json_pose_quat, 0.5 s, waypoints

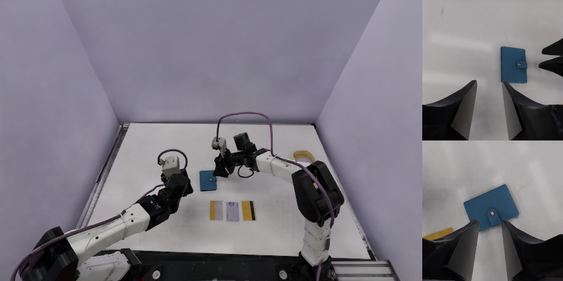R 381 4 94, 20 81 -55, 94 -32 -14, 32. L 301 138 135, 89 -5 -44, 7 -97 24, 41. Camera -121 20 857, 66 1 -75, 0 -100 -1
{"right": {"position": [0.381, 0.004, 0.094], "rotation": [0.323, -0.736, -0.484, -0.347], "gripper": 0.032}, "left": {"position": [0.301, 0.138, 0.135], "rotation": [0.086, 0.844, 0.095, 0.520], "gripper": 0.041}}

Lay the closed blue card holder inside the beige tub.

{"right": {"position": [0.371, 0.028, 0.089], "rotation": [0.197, -0.852, -0.311, -0.372], "gripper": 0.054}, "left": {"position": [0.271, 0.208, 0.114], "rotation": [-0.021, 0.872, 0.026, 0.488], "gripper": 0.042}}
